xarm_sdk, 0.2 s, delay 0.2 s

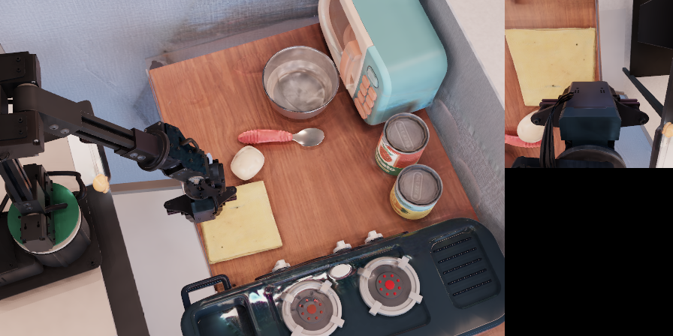R 207 -35 24, 1 0 -100, -99 10 -1, 19. Camera 156 -392 996, 13 38 -92, 94 -33 0
arm.set_servo_cartesian([206.6, -34.7, 24.5, -179.6, -0.2, -95.8])
arm.set_gripper_position(321)

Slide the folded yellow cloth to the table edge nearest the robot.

arm.set_servo_cartesian([206.0, -28.0, 72.4, -179.3, -0.2, -95.7])
arm.set_gripper_position(845)
